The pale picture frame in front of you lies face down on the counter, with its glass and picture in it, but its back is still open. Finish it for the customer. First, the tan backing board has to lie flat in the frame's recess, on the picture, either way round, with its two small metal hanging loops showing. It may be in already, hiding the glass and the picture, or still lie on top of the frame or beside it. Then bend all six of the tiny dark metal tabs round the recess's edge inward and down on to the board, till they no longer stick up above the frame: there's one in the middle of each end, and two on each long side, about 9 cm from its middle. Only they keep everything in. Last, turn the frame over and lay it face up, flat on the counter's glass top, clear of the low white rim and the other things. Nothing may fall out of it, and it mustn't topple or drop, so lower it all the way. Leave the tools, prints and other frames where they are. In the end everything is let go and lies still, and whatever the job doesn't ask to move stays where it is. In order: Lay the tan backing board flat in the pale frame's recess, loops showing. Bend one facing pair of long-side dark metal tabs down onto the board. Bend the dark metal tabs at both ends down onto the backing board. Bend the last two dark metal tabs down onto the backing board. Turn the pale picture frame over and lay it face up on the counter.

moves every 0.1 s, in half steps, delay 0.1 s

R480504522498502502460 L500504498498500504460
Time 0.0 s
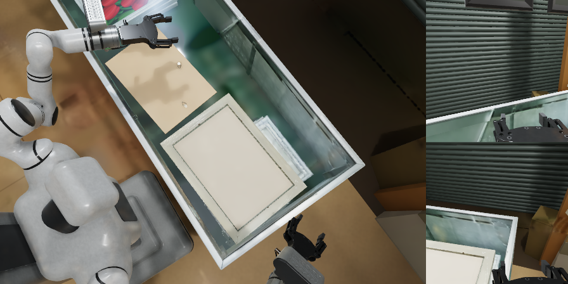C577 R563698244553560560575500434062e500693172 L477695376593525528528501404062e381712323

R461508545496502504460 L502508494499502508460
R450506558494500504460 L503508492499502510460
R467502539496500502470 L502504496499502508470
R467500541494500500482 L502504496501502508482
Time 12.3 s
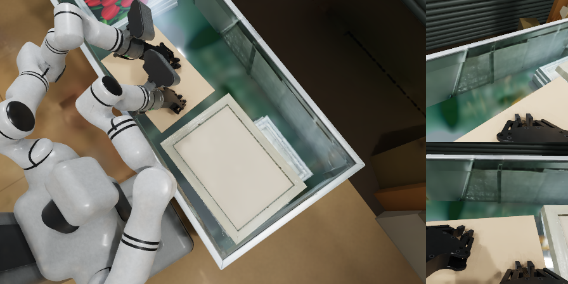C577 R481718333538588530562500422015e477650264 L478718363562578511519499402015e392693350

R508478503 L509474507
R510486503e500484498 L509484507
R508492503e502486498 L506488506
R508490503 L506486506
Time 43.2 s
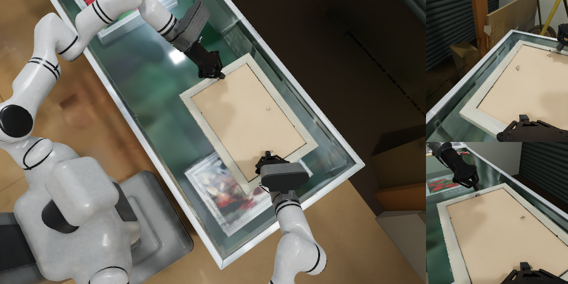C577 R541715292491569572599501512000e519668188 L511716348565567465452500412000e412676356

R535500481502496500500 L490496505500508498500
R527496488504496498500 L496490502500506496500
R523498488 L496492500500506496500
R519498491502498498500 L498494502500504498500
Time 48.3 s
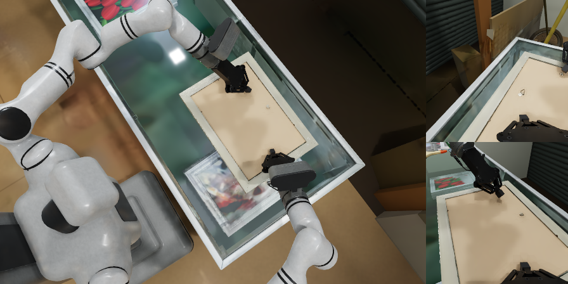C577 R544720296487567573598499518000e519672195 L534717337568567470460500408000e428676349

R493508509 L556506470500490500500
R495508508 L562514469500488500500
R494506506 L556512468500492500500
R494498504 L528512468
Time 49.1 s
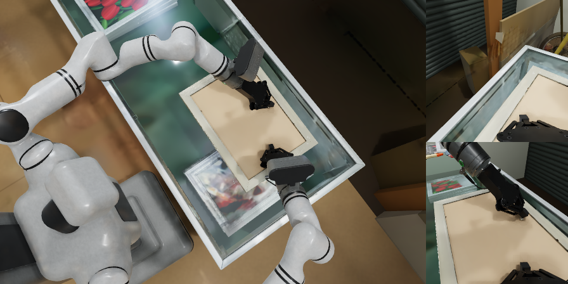C577 R544718299490567574599501513000e520671196 L548719328571567476468501405000e437676343

R524488520500520498500 L499512484
R524494520500520498500 L499512488
R524496520500520498500 L499510490
R524496520500520498500 L497500492
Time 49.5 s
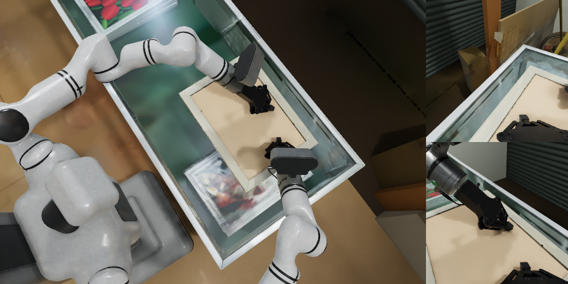C577 R550715303502567574600501496000e520669196 L548720325571566476467501405000e437677342

R522496520500520498500 L495492492
R519498519500518498500 L482482473500496502500
R517498517500514498500 L470474454502492504500
R515498513500512498500 L468478448502496504500
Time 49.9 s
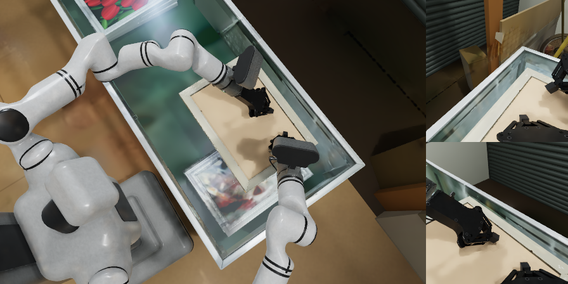C577 R554715307513567573598501481000e521668198 L546717321571567478471499404000e436677343

R513498515500512498500 L466488450502494504500
R513500517500514498500e499506518 L462498447502492506500
R509500517500512500500e499506520 L464500447504494504500
R507504516500512500500 L466500442504494504500
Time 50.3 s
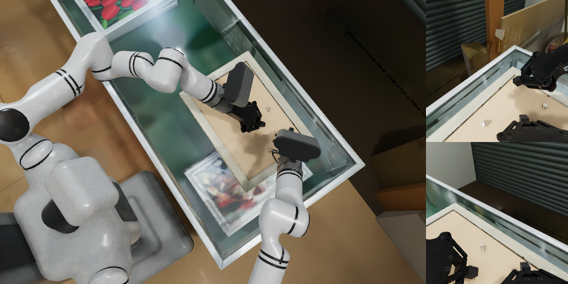C577 R558714309522567571596500471000e521667201 L539715311570570483477499403000e435678343

R513504515500514500500 L463500437502494504500
R511502515500512498500 L465498438502496504500e520512474
R511502517500514500500 L465500440502494504500e524510470
R511506517498512500500 L465502436500492506500
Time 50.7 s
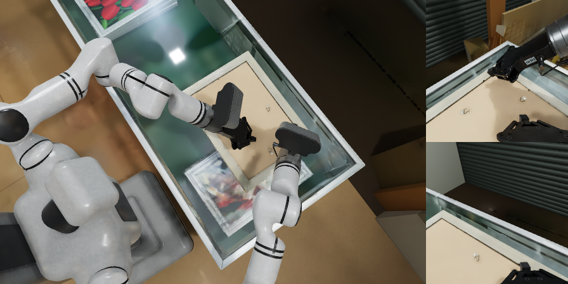C577 R562714313530567568591500459000e521667205 L531714299568572489485500401000e439679339

R509506515498510500500 L467502440502496504500
R505506508500508500500 L481500463
R502506506500506500500 L482504471500498502500
R503508508498506500500 L482506473
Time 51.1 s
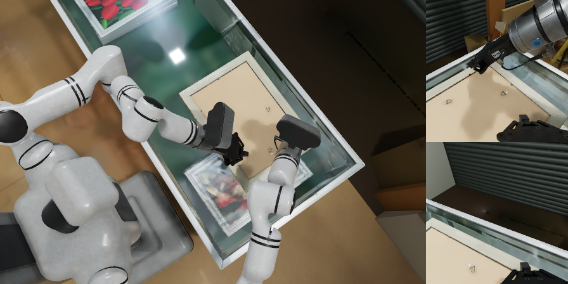C577 R564714314535567566588500453000e521667208 L527714291567573492488500401000e443679335

R505508508498506500500 L484506467500498504500
R502506506 L486506475
R502506504500504500500 L488504479
R502506502 L489504485502498502500
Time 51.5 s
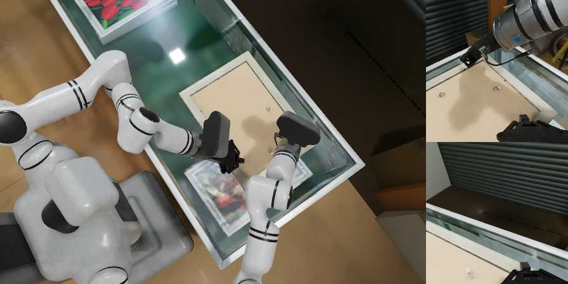C577 R565715316537567565587500450000e521667211 L524715286566575493490500401000e445679332

R500508504498502500500 L491504485
R500506504 L491504483
R500506504498504500500 L491504485500498502500
R500506502 L493504488
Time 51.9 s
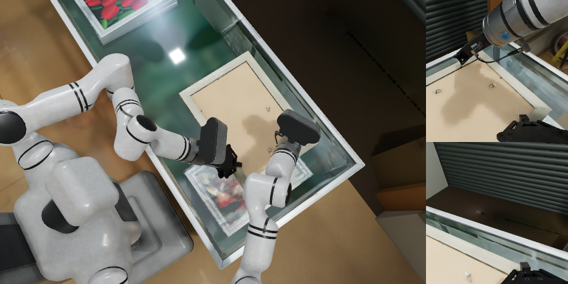C577 R566715316539567563585500448000e520667212 L522716284566575494491500400000e446679330

R498506502 L495504492
R500506500 L498504498
R500506500
R498504500
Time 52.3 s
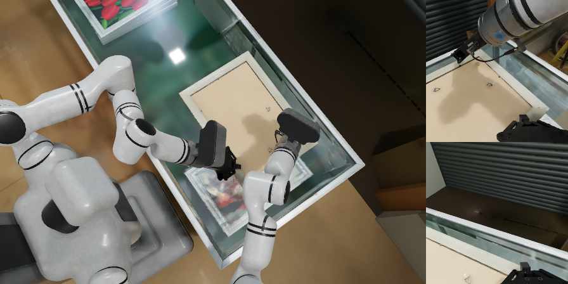C577 R566715317540567563585500447000e520667213 L522716283566575495492501400000e447679329

R498504500
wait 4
R496512506 L496512506
R495524514 L495524510
R495524510 L497524508
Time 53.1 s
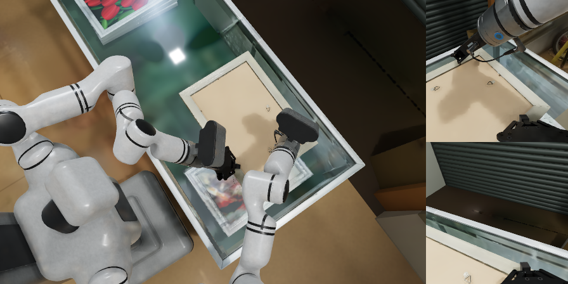C577 R565718318540567562585499447000e520668213 L521719284565576495492501400000e446680329

R498518504 L500518502
R500516498 L500514500
R498520494 L500514502
R493516492 L502510506
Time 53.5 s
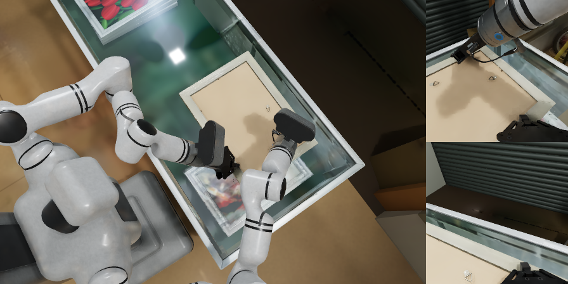C577 R565721318540567563585499447000e519670214 L521721284566575495492500400000e444683330

R489518489 L503510510
R487518485 L505508512
R487518483 L507508514
R489520483 L507508514
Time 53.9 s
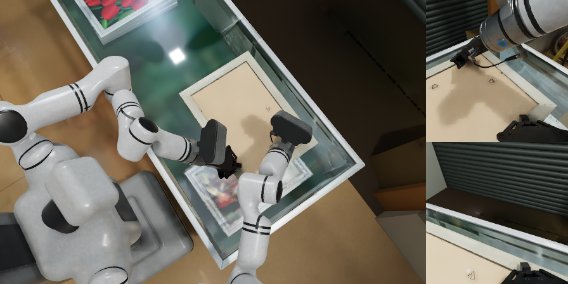C577 R564721318540565564585499448000e519671212 L523721284566574494491500400000e444683331

R489522485 L505510516
R489522485 L501512514
R491522485 L499514512
R491522485 L499514512
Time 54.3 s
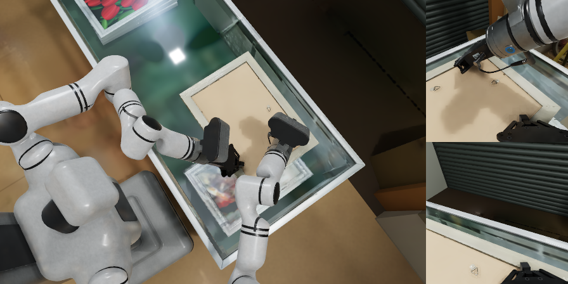C577 R562721317540565565585499448000e519672211 L525721286567574494491500400000e444683331

R493520484 L499512512
R493518484 L499512512
R491518483 L499512514
R491518483 L499512512
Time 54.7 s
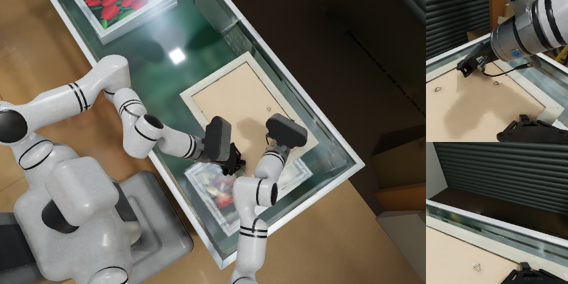C577 R561722317540565565585499448000e519672210 L526722287567574494491500400000e443683331

R493518482 L501510510
R497502488 L502500506
R499486492 L502488502
R501476488495490490500 L495478518510512497500
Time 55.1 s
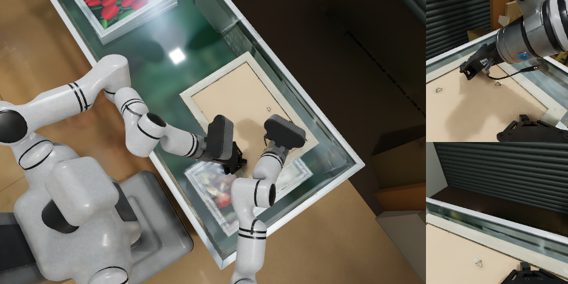C577 R559722315539567563585500447000e520671208 L526722287565576495492500400000e443682333

R503468484496476478500 L493470535519524491500
R502470478496472474500 L490470549523524490500
R504474474496474474500 L488470549523526490500
R504478474496474474500e500496450 L488474551523526490500
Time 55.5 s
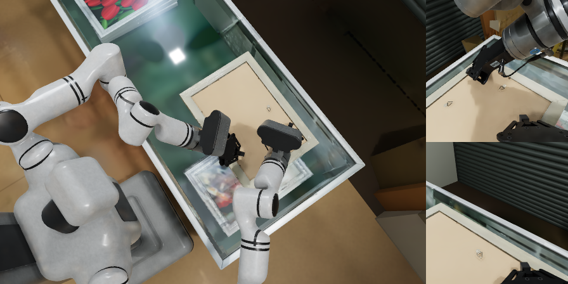C577 R559716313538563568592484463000e521669203 L524717293568573493475514404000e440679338

R504482472496474474500 L486478557523524490500
R502488470498474476500 L483486561523524490500
R502490468496474474500 L483492567523524490500
R503496464494476474500 L481498572521524490500
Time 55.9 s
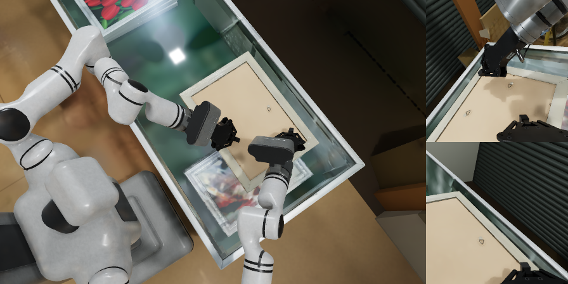C577 R559713308535558574592465484000e520667193 L521713303572569491458533416000e430676348

R501496466496474476500 L479498572521524490500
R501500464496474476500 L477500574521522492500
R503498464496476476500 L479500572521522492500
R503498466496476476500 L479500574523522490500e425498520
